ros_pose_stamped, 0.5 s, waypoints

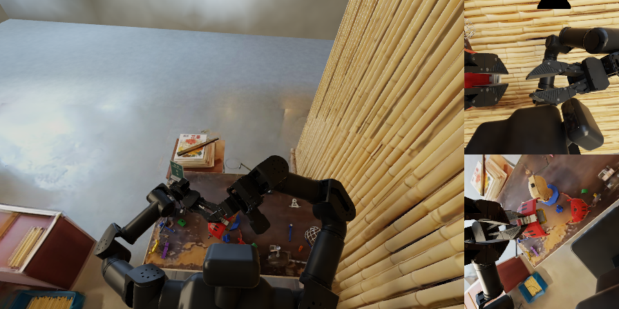R 286 54 470, 18 39 -90, -73 67 14, 30. L 303 50 404, -50 -86 6, -86 50 -8, 17. Camera -99 -3 1261, 66 1 -75, 5 -100 2
right_pose: {position: {x: 0.2855, y: 0.0540, z: 0.4701}, orientation: {x: -0.379, y: 0.899, z: 0.146, w: 0.163}}
right_gripper: {position: 0.0296}
left_pose: {position: {x: 0.3029, y: 0.0495, z: 0.4042}, orientation: {x: 0.315, y: -0.609, z: 0.389, w: 0.616}}
left_gripper: {position: 0.0171}

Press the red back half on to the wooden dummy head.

right_pose: {position: {x: 0.2751, y: 0.0084, z: 0.4401}, orientation: {x: -0.499, y: 0.849, z: 0.052, w: 0.166}}
right_gripper: {position: 0.0297}
left_pose: {position: {x: 0.3029, y: 0.0495, z: 0.4041}, orientation: {x: 0.315, y: -0.609, z: 0.389, w: 0.616}}
left_gripper: {position: 0.0000}
